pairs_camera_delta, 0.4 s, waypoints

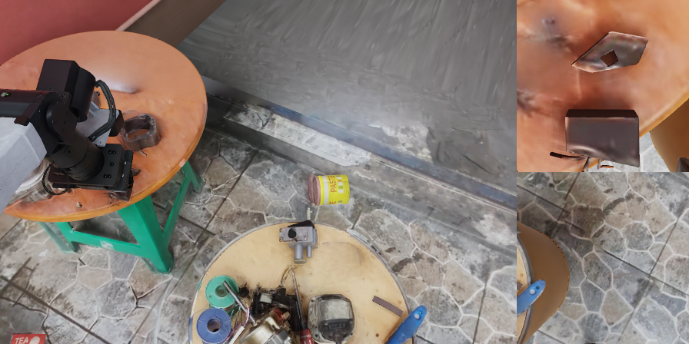R 374 78 443, 0 12 99, 100 -1 0, 98. L -253 14 684, 4 32 95, 100 5 -6, 68. Camera 705, 0 -55 -83

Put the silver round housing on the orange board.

R: position x=+0 y=+0 z=+0 | L: position x=-3 y=+29 z=+49 rotation rx=-0.8 ry=-1.2 rz=+0.4 grip=-1
